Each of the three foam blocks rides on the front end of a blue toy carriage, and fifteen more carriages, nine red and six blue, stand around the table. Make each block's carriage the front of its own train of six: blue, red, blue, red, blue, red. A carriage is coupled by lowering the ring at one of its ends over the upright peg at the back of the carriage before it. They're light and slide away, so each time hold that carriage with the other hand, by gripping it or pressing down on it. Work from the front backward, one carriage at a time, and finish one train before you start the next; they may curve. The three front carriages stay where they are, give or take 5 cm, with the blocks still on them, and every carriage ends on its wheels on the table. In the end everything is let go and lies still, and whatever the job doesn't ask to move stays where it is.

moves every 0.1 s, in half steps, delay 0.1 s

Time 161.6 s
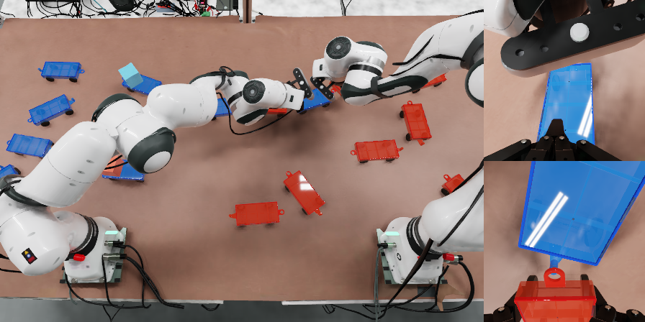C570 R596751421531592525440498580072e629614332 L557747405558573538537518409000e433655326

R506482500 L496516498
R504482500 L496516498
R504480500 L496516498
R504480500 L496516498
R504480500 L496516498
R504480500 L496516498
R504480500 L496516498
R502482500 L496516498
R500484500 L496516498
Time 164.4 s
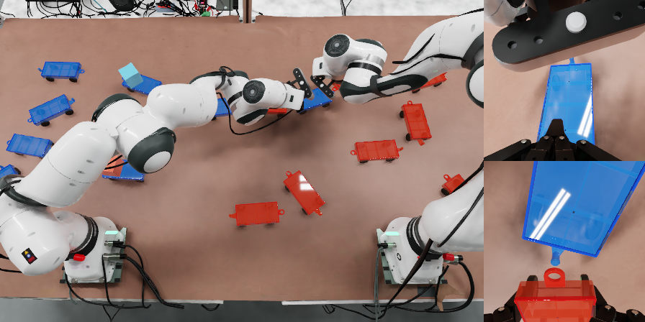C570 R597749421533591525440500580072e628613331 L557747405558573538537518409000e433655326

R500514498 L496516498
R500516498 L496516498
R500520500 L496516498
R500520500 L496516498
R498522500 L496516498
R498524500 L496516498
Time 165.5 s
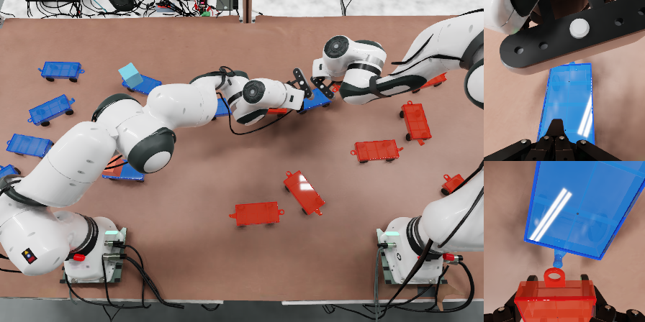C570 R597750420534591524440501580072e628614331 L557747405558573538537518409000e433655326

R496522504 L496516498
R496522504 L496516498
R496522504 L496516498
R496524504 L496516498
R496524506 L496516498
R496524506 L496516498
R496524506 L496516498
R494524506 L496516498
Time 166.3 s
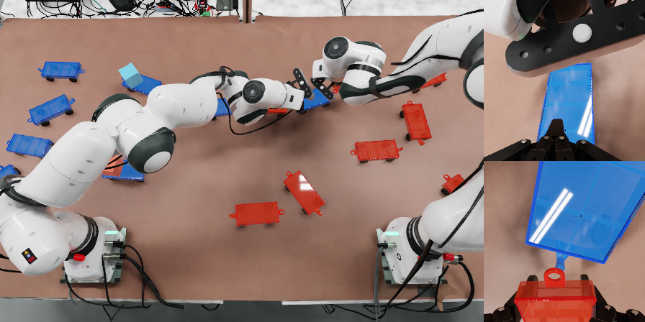C570 R598751419534591523440502580072e628614332 L557747405558573538537518409000e433655326

R494526508 L496516498
R494528508 L496516498
R494528508 L496516498
R494528510 L496516498
R492526512506500502490 L496516498
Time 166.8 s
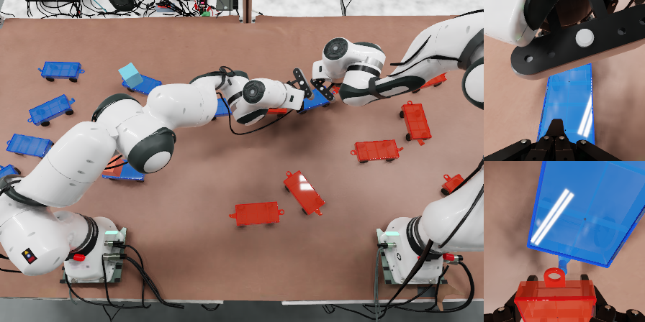C570 R598753419534591523440502580072e628615332 L557747405558573538537518409000e433655326

R492524512506500504490 L496516498
R492522514506500504490 L496516498
R492520514506500504490 L496516498
R492520514506500504490 L496516498
R492520514506500504490 L496516498
R492520514506500504490 L496516498
R492520514506500504490 L496516498
R492520514506500504490 L496516498
R494518512 L496516498
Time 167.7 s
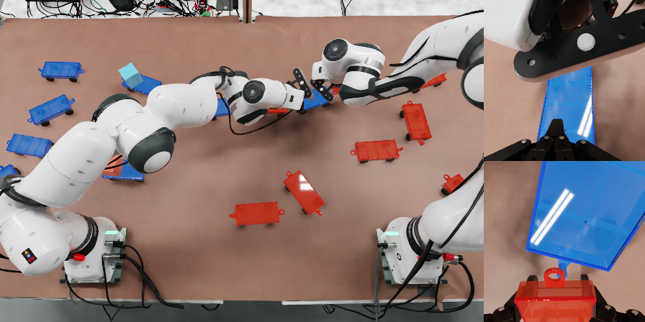C570 R598753419534591524440501580072e627615333 L557747405558573538537518409000e433655326

R494518508 L496516498
R496518504 L496516498
R496518502 L496516498
R496516500 L496516498
R498510500 L496516498
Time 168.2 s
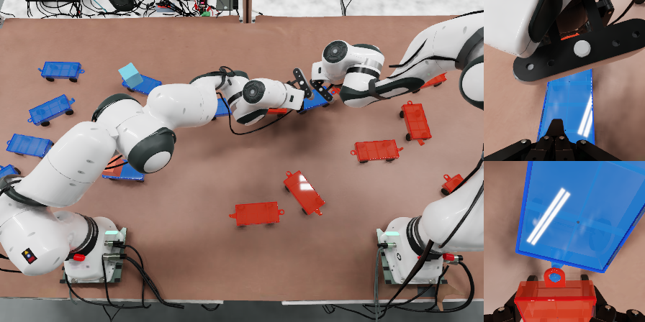C570 R597755420533591525440500580072e628616333 L557747405558572538537518409000e433655326

R498504500 L496516498
L496516498
L496516498
L496516498
R500500500500502500517 L496516498
R500500500500502500517 L496516498
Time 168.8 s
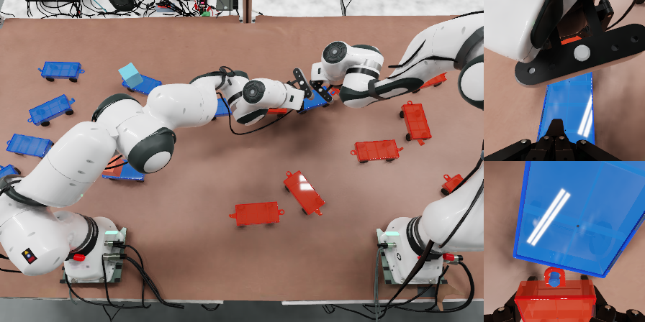C570 R597756420533591525440500580072e628617334 L557747405558572538537518409000e433655326

R500500500500500500517 L496516498
R500500500500500500514 L496516498
L496516498
R500494502 L496516498
R502492504 L496516498
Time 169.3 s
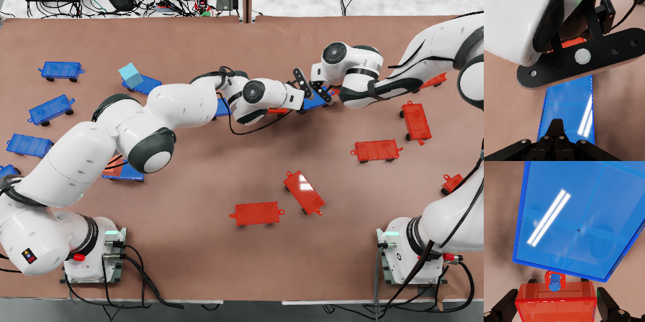C570 R597756420533591524441500580088e628617334 L557747405558572538537518409000e432654326

R502492504 L496516498
R502494502 L496516498
R502494500 L496516498
R502494500 L496516498
R502494500 L498502494
R502494500 L498488492
R502480500 L488462488
R502466500 L480434484498502504500
R502448498 L452424479496506506500
R504432496 L424418473494508508500
R506420490 L399420468492512510500
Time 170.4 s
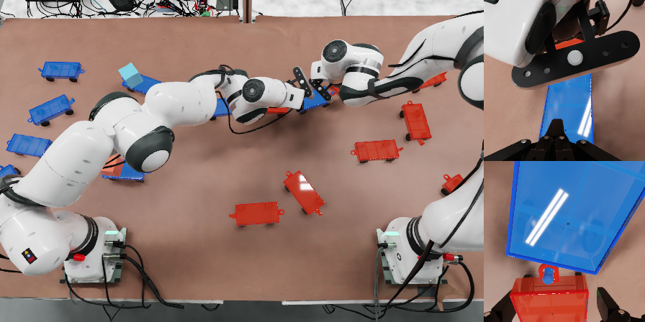C570 R596753422532591527441497580088e628616333 L555743404557573537536518409000e430649327

R510432484 L409434468494512508500
R489434470494504500500 L405444460494516510500
R471438460492508502500 L403454454494518508500
R453434455490510504500 L399458448494520508500
R463444459490508502500 L415460453496516506500
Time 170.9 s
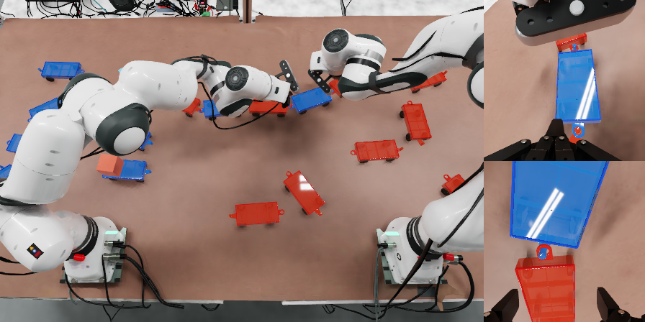C570 R591743423531591526444495583088e627612330 L539739403555578531531515406000e421635330

R453452461492510502500 L411458454496518508500
R443462461492514504500 L409458452498518508500
R427468461492518506500 L401458448496520508500
R439474467492516506500 L415460453498518508500
R433478467494518506500 L409462454498518508500
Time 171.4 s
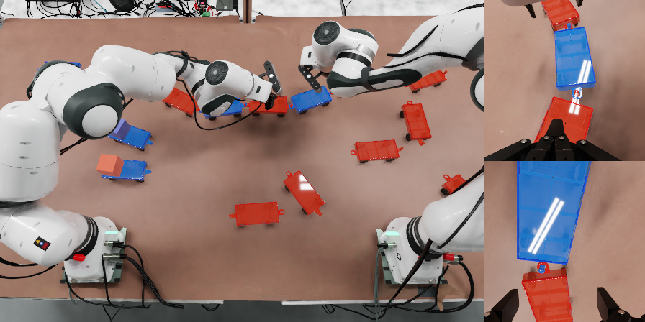C570 R580737418529593523450494586088e624610327 L525738399554580525525513404000e409627334

R427482465494520508500 L405464452500520510500
R417486463494522510500 L399466448500522512500
R431490467492518508500 L415466453500518510500
R427494465492518508500 L409466452500518512500
R423498465492520508500 L405466450500520512500
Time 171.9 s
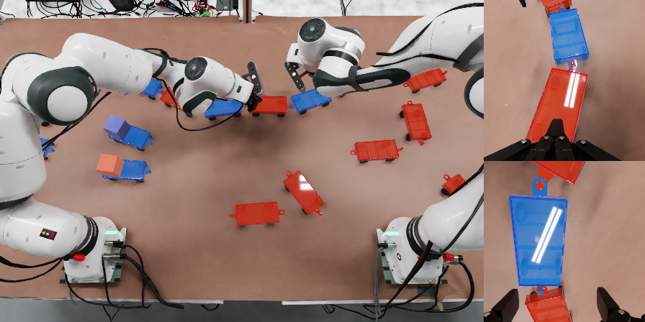C570 R568734415526594521458491590088e621610327 L512737396553582520519511403000e398621336

R413500461492522510500 L395468446500522514500
R427500467492518508500 L411468454500520512500
R425500463492520510500 L405470454502520514500
R423500459492522512500 L403472452502520514500
R415500453494526512500 L395474448502522516500
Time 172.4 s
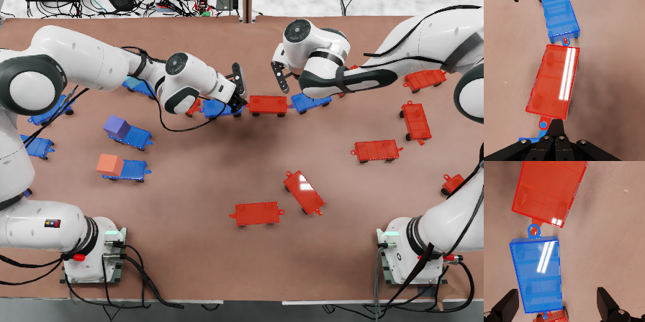C570 R553734410522596519470488595088e616612328 L497736393551585514512509401000e384616337

R431500459494520508500 L411474452502520514500
R429500455494520510500 L405476452502520514500
R427500449494524512500 L401478450504520516500
R419498443494526514500 L393480448502522516500
R433498453494522510500 L409480452504520516500
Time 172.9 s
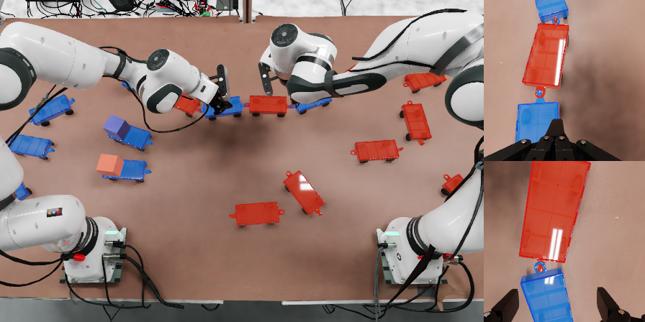C570 R540734403518597517484485598088e612614328 L482735389549587508505507400000e371613336

R435498447496522512500 L405482452504520516500
R435500441496524514500 L401484450504520518500
R431500431498528516500 L391486446504522518500
R445500439496522512500 L407486452504520518500
R455500431498522512500 L401488452504520518500
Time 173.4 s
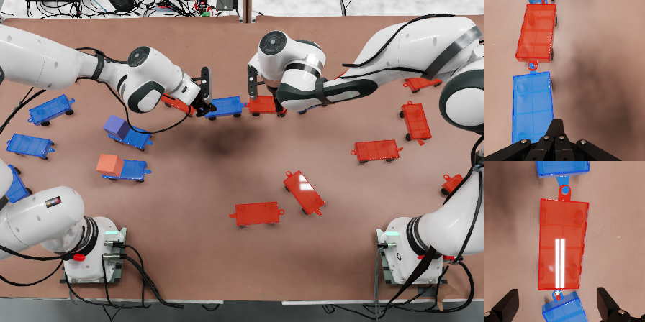C570 R528734396513598518500482598088e608614326 L467734386546589504498505400000e360610332

R463500423498524514500 L399492450504520518500
R465498413500528516500 L391492446504522520500
R479492424500522510500e493464458 L407496452504520518500
R493486418502524508500e495454446 L401498450504520520500
R500482412504526508500 L399500448504522520500
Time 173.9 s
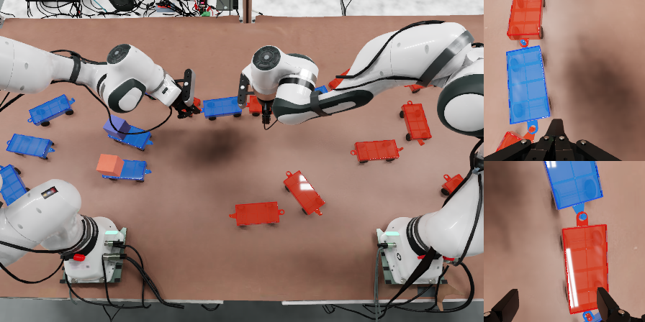C570 R519736385507598518515481597088e606612323 L453733383543591501492505400000e349607326

R504480404506528510500 L389500444502522522500
R513480420506522508500 L405502450504520520500
R525480416506524506500 L401504450504520522500
R533482413508526508500 L399508448504522522500
R536484403510528508500 L389508444502524524500
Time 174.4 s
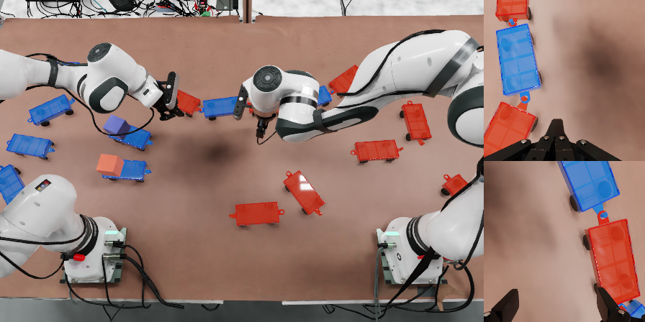C570 R516735373503598521530479593088e605607317 L440732380539592498486504401000e340605319

R537484419508522506500 L405510450502522522500
R545482421510520504500 L403512450502522522500
R549480421512522504500 L401514446502522522500
R553482415514524506500 L395514442502524522500
R549482431512518504500 L413512447502522520500
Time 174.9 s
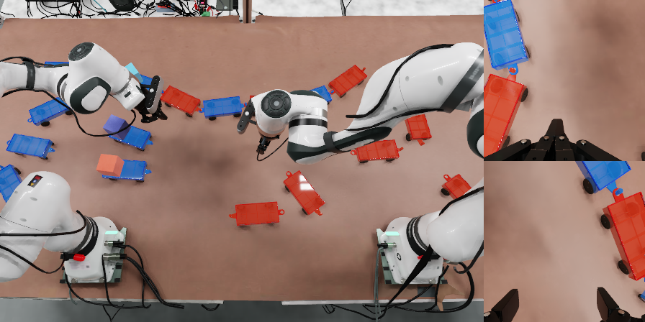C570 R519735356501597524546478586088e606600307 L423731376533594496479503402000e333603309

R553482431514518502500 L409514446500522520500
R557480431514520502500 L409514444500524520500
R561482423516522504500 L401514440498526520500
R553482437514516504500 L421512443498522516500
R559482435514516504500 L441522447498520512500
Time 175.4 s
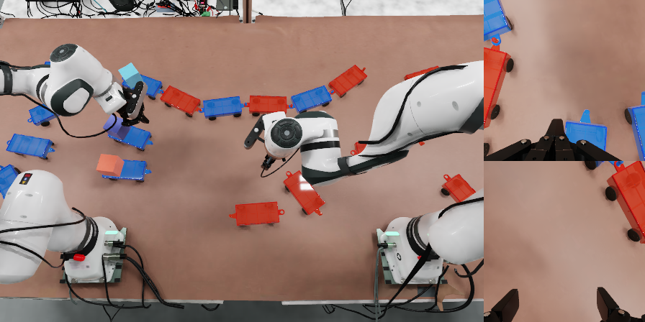C570 R525736342502596529557475578088e608595297 L407731373525597495472502404000e328602301

R563480433514518504500 L459530449498518510500
R567482423516520504500 L469538449496518510500
R555480439514514502500 L477536452496516508500
R559480437514514502500 L481538458496516508500
R561480437516516502500 L489540464498514506500
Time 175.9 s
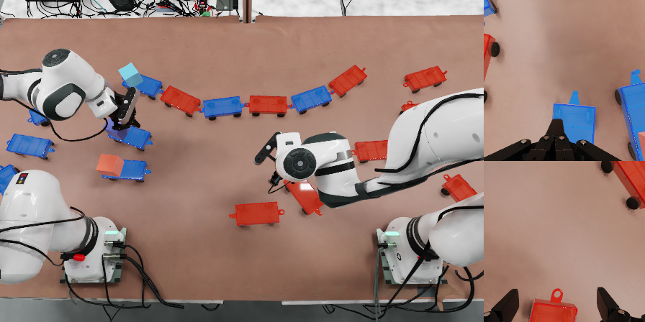C570 R532735329504594534565472570088e611591286 L401735371523597494470501405000e326602298

R567482427516520504500 L495544466498514506500
R557482443514516502500 L499538468500514506500
R561480443514516502500 L499528470500514508500
R563480443514518502500 L498520472500514508500
R565482439512520502500 L494516472500514508500
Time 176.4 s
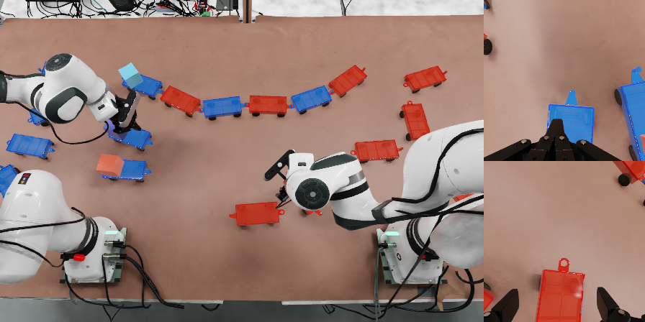C570 R539735317505592539572470562088e615589276 L401738370524597493469501405000e326603300

R563482445512518502500 L492516474500512508500
R557490461512514500500 L492516474500512508500
R550498475512512500500 L492516474500512508500
R542506483510510498500 L494516474500512508500
R536510489508510498500 L494514474502514508500
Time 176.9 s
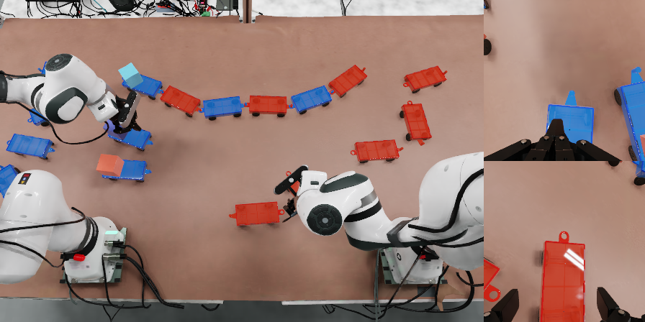C570 R545736307507591542577469556088e618588268 L401738370524597493469501405000e326603300

R528504498508506498500 L492514476502512508500
R522508504506504498500 L492512478502510508500
R520512506504502498500 L490512480500508508500
R518516508 L490512480500508510500
R518522506 L490512482500508510500
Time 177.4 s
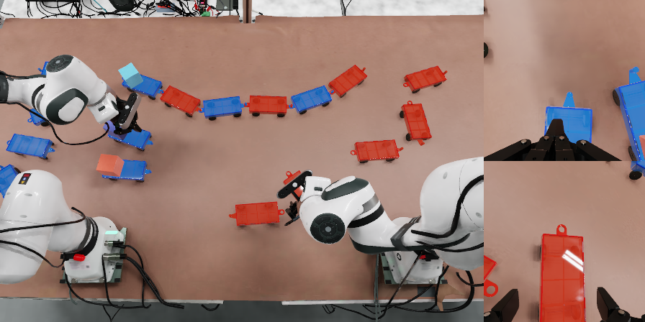C570 R546737307507589544578468554088e618588268 L401739369524597493467501405000e326603300

R516524504 L490512480500508510500e520486498
R514520502 L490512482500508510500e520486498
R512514500 L490512480500506508500
R508506502 L490512480500506508500
R504502502 L492512480500506508500
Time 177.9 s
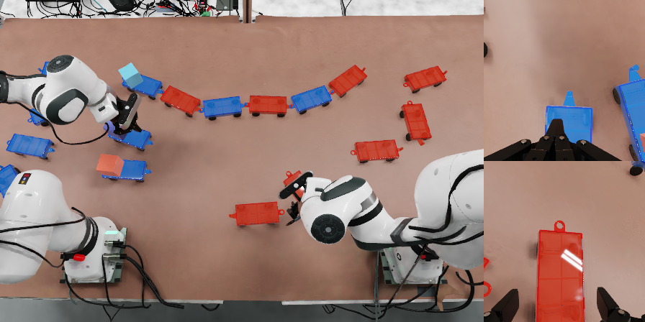C570 R548740307508590544578467553088e616589270 L401739369523597493466501406000e326603300

R504500504 L492510480500504508500
R504500504 L494510480498504508500
R504500504 L494510480498504508500
R504500504 L494510480498504508500
R504500504 L494510480498504508500
R504500504 L494510480498504508500
R504500504 L492510482498504508500
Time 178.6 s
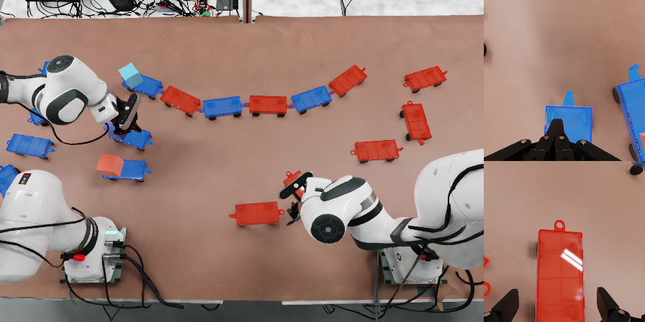C570 R548740307508590544578467553088e616589271 L401739368522597493465501406000e327603300

L492508486500504506500
L492504492500502506500
L492502496
L494500498
L496500498
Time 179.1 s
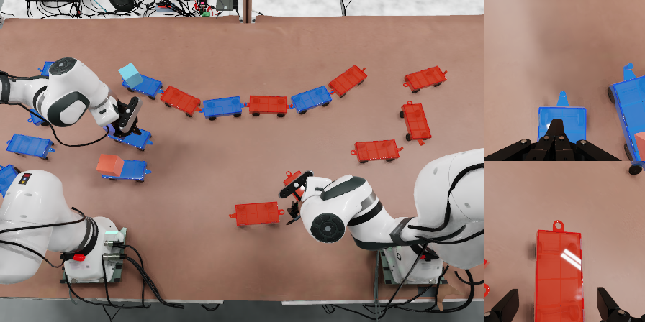C570 R548740307508590544578467553088e616589271 L401740367521598492465500406000e328602300

hold
hold
hold
hold
hold
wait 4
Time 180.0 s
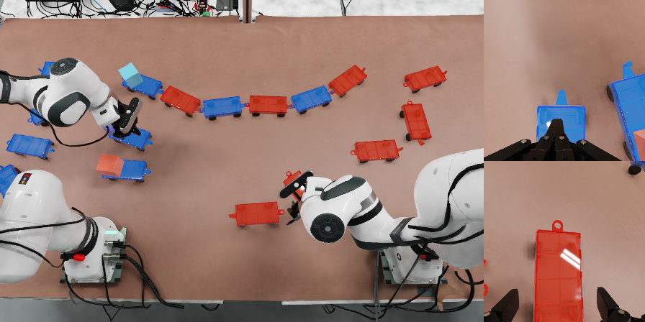C570 R548740307508589544578467553088e616589271 L400740367519598492464499407000e329602300

hold
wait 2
R508514496 L500508500
R516528492 L500516500
R518536492 L500524500
R518540494 L502530502
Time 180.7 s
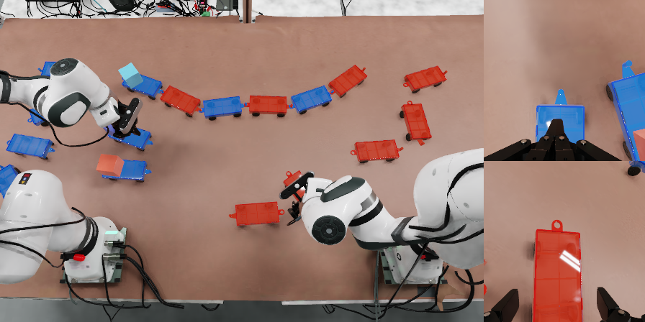C570 R550742307508589546578466553088e615589272 L400741366519598492464499407000e329602301

R514540498 L502532504
R510540502 L504532504
R508542504 L502530506
R508546506 L500528506
R506550508 L500526508
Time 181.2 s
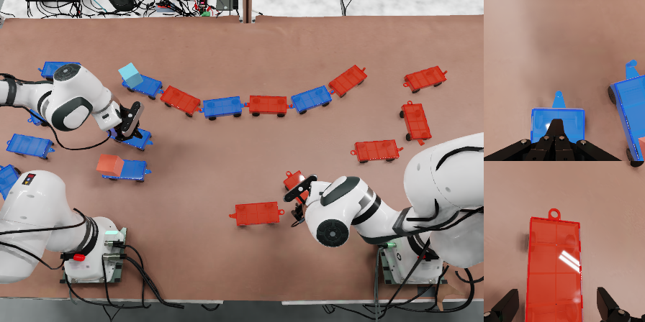C570 R553748307508588546578466553088e611590280 L400746365520598492464499407000e330603305

R506556508 L498524510
R504550506 L498522510
R502542504 L500520510
R498528502 L498520506
R494516502 L496522502
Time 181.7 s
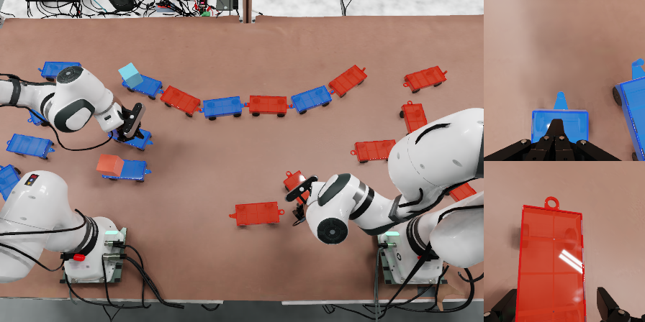C570 R555755308508589545578466553088e607593288 L401748367520598493464500407000e331603307

R494510502 L494522500
R496506504 L492520498
R498506504500498500460 L492520496
R498506502500498500460 L492520496
R498506502500500500460 L492520496
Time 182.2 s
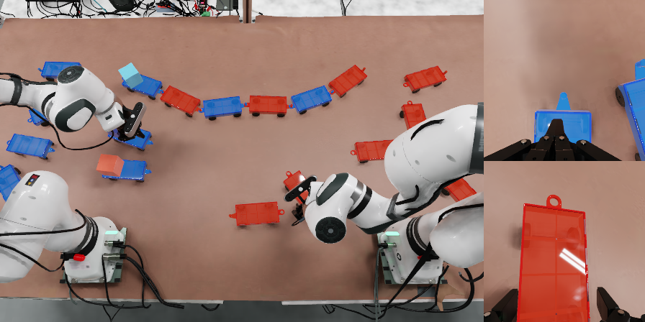C570 R554755308508589545578466553071e606594290 L401748367520598493464501407000e332603308

R498506502500500500460 L492520496
R498506500500500500460 L492520496
R498506500498500500460 L492520496
R498508500498500500460 L492520496
R498508500 L492520496
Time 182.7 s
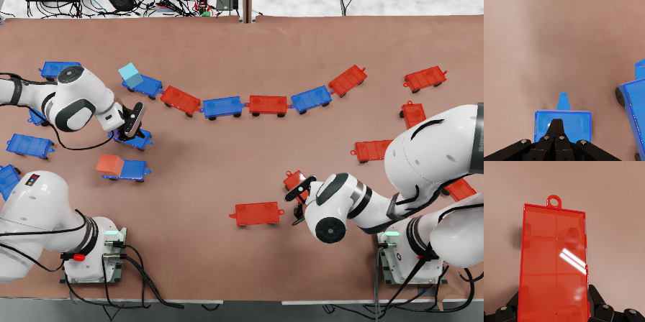C570 R554755309508589545578466553069e606594289 L401748367520598493464501407000e332603308

R498508500 L492520496
R498506500 L492520496
R498506500 L492520496
R492490496 L492520496
R488472492 L492520496
R482444490 L492520496
R480414492 L492520496
R482418502504496504490 L492520496
R474412522508490506490 L492520496
R475414530508488504490 L492520496
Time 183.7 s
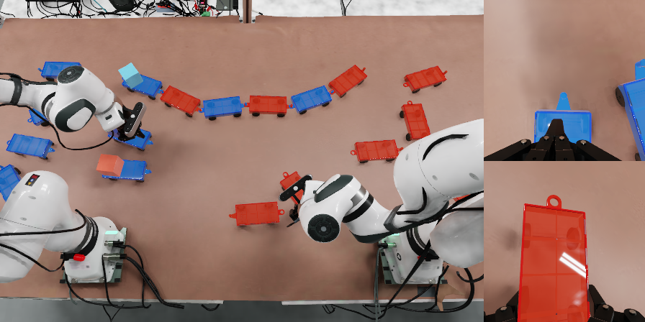C570 R550747306510590542578467553069e610591282 L401748367520598493464501407000e332603308

R469412533504486502490 L492520496
R472430524504488502490 L492520496
R454440527504484504490 L492520496
R439450531502482504490 L492520496e492512514
R423454535498480502490 L492520496e492512514
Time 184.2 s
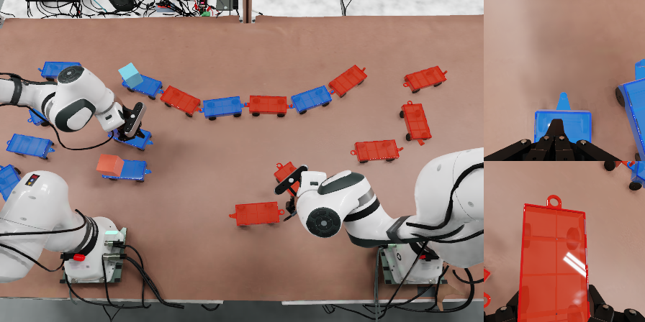C570 R543735312506589546574465558069e617589270 L401748367520598493464501407000e332603308

R434464529498484502490 L492520496
R431476533496484500490 L492520496
R427488535496482498490 L492520496
R415494543496478496490 L492520496
R429500537496482496490 L492520496
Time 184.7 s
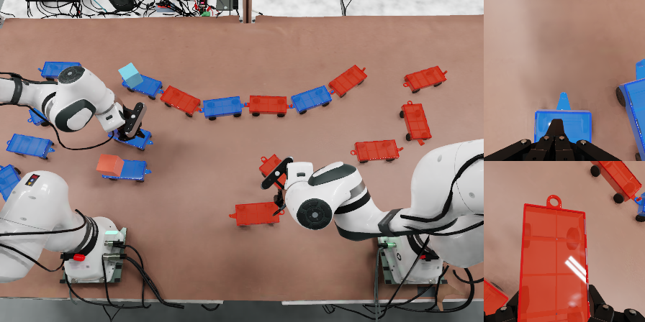C570 R530729317499588547568466565069e615589274 L401748367520598494465501407000e332603308

R423506539494482496490 L492520496
R419508541494480498490 L492520496
R409506548496478498490 L492520496
R425506539496482498490 L492520496
R423508539496482498490 L492520496
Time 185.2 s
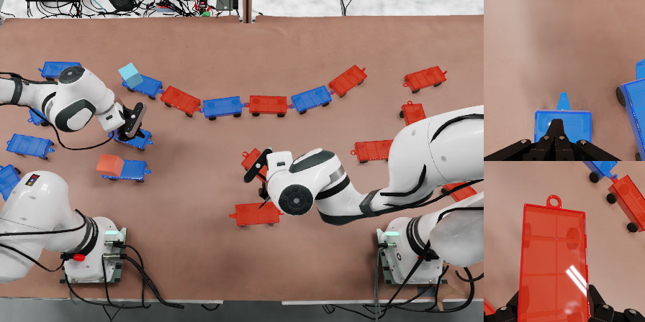C570 R517729324495589546561466572069e609592286 L401748367520598494465501407000e332603308

R417508541498478498490 L492520496
R409504546498476498490 L492520496
R425504537498480496490 L492520496
R421506539498480496490 L492520496
R417506539500480498490 L492520496
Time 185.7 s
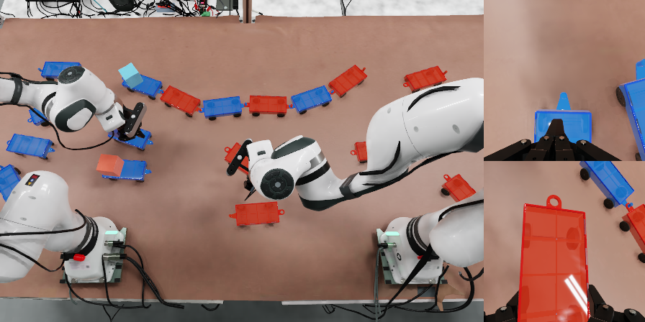C570 R505729330491589544553467578069e604596296 L401748367520598494465501407000e332603308

R407506544500476498490 L492520496
R423506533500480498490 L492520496
R419508535500480498490 L492520496
R415506537500478498490 L492520496
R405504542502476498490 L492520496
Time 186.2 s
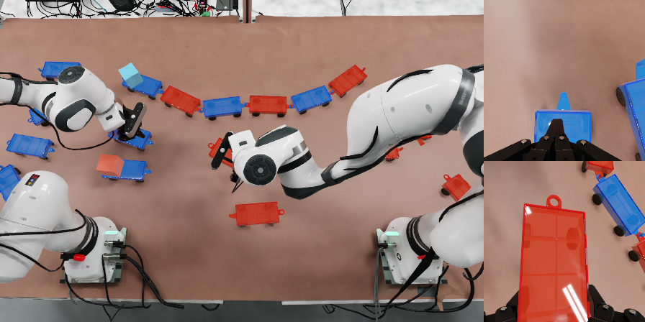C570 R491729337485589542544467584069e598603305 L401748367520598494465501407000e332603308

R421504535502480498490 L492520496
R417506537502480498490 L492520496
R413506537502478498490 L492520496
R405504544502476498490 L492520496
R421504535502480498490 L492520496
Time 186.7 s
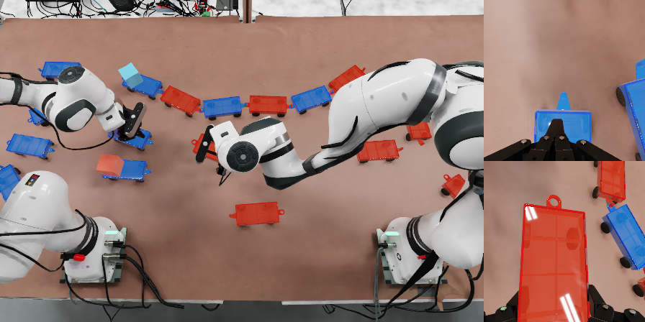C570 R477729344481589541534467588069e592611311 L401748367520598494465501407000e332603308

R417508537502480498490 L492520496
R413508539502480498490 L492520496
R403506544502476498490 L492520496
R419506537502480498490 L492520496
R417510537500480498490 L492520496
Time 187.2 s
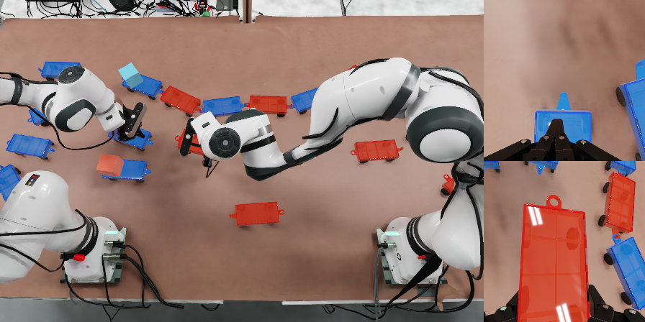C570 R464729351476589539524467591069e586620316 L401748367520598494465501407000e332603308

R413512537500480498490 L492520496
R403510542500478498490 L492520496
R419510531500482498490 L492520496
R416518529498482498490 L492520496
R414524529498480498490 L492520496e482518514
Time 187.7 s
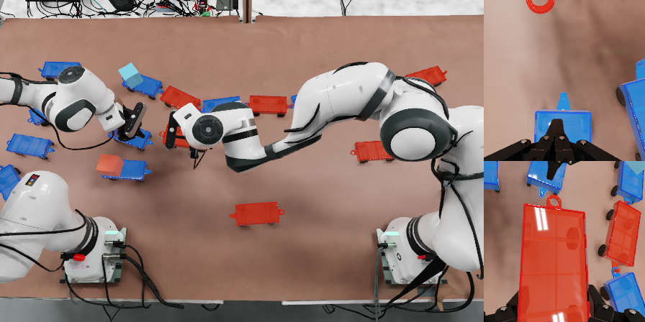C570 R451731358472589537514466593069e579632320 L401748367520598494465501407000e332603308

R411526532498480498490 L492520496e482518514
R420524527496482498490 L492520494
R438536519496488498490 L492520494
R454540511496490498490 L492520494
R464542503496492500490 L492520494
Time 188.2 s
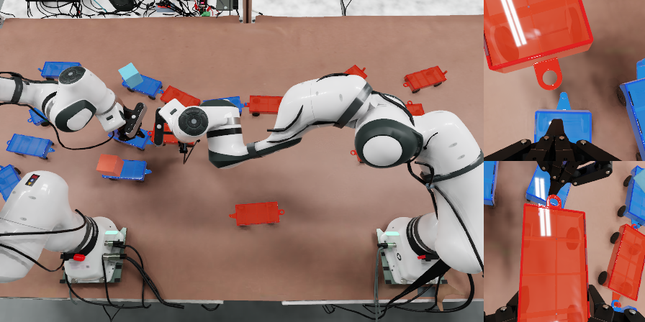C570 R440736363470589535506465594069e572644320 L401748367519598494464501407000e332603308

R472536500498492500490 L492520494
R474526500498494500490 L492520494
R478518500498494500490 L492520494
R480514500500494500490 L492520494
R484514498500494500490 L492520494
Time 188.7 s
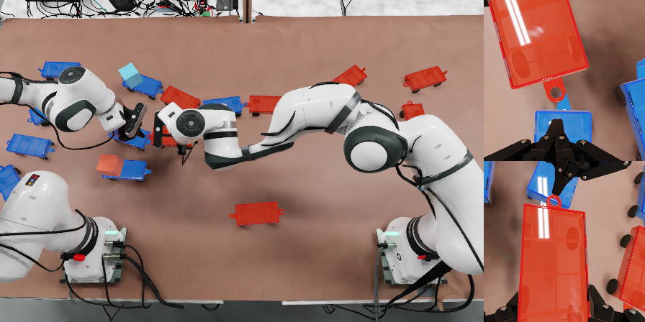C570 R438742364470589534505466594069e570651320 L401748367519598494464501407000e332603308

R486516496 L492520494
R486516496500494500490 L492520494
R486510496500494502490 L492520494
R484504496500494502490 L492520494
R484498496500494502490 L492520494
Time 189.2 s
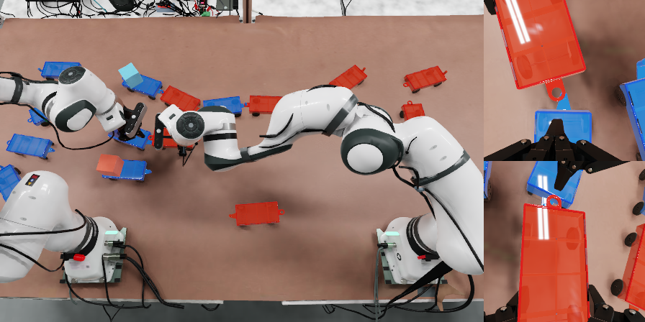C570 R438745364471590534505466594069e569653319 L401748367519598494464501407000e332603308

R484496498500494502490 L492520494
R484496496500494502490 L492520494
R484498496500494502490 L492520494
R486498496500494502490 L492520494
R486498496500494502490 L492520494
R486498496500494502490 L492520494
R486498496500494502490 L492520494
R486498496500494502490 L492520494
R488498496 L492520494
R490500496 L492520494
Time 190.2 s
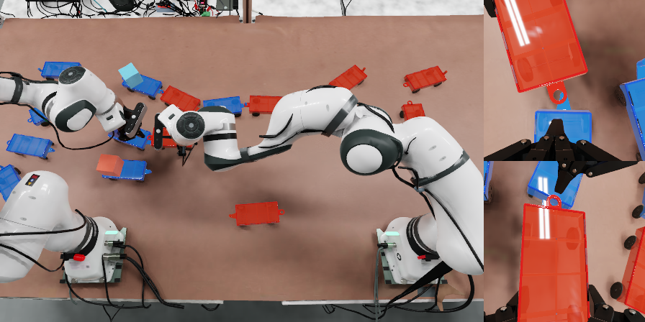C570 R437744364469589534504466594069e569653319 L401748367519598494464501407000e332603308

R494500496 L492520494
L492520494
L492520494
L492520494
L492520494
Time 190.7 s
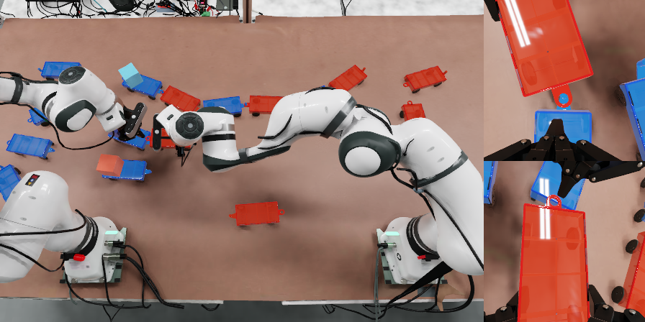C570 R436744364469589533503466594069e568654318 L401748367519598494464502407000e332603308

R502510500 L492520494
R502518500 L492520494
R502524500 L492520494
R502526498 L492520494
R500522498 L492520494
